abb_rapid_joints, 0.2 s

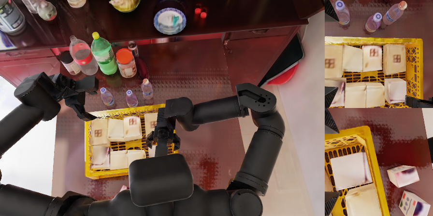R joints 84 -147 -67 -121 -3 5 68, 264 -26 182, -19 6 -98, 20 98 2, 96. L joints 60 113 67 -114 39 39 -67, 433 238 332, 0 -34 -94, -100 0 0, 103. Camera 17 -20 1313, 37 -2 -93, -9 -100 -2
T_ROB_R: MoveAbsJ [83.6,-146.7,-66.8,-120.9,-3.5,5.1,67.9], vmax, fine, tool0;
T_ROB_R: g_MoveTo 95.8;
T_ROB_L: MoveAbsJ [59.6,112.6,66.7,-114.0,38.7,39.3,-66.7], vmax, fine, tool0;
T_ROB_L: g_MoveTo 103.0;

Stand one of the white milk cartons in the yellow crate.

T_ROB_R: MoveAbsJ [82.2,-139.5,-67.8,-126.3,-6.8,11.8,67.1], vmax, fine, tool0;
T_ROB_R: g_MoveTo 95.3;
T_ROB_L: g_MoveTo 102.6;
